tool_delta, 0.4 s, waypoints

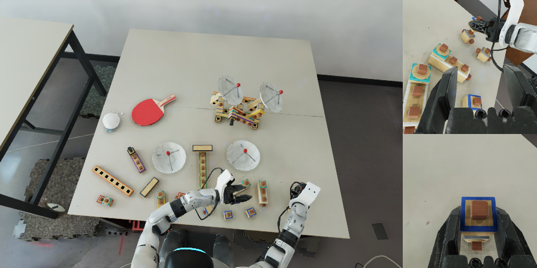R 443 984 260, 46 50 73, 84 3 -54, 31. L 187 907 225, 96 23 17, 27 -55 -79, 51. Camera 1050, 1 88 47, 100 -1 0

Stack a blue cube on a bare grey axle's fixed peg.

R497500501501500500469 L500500500500500500501
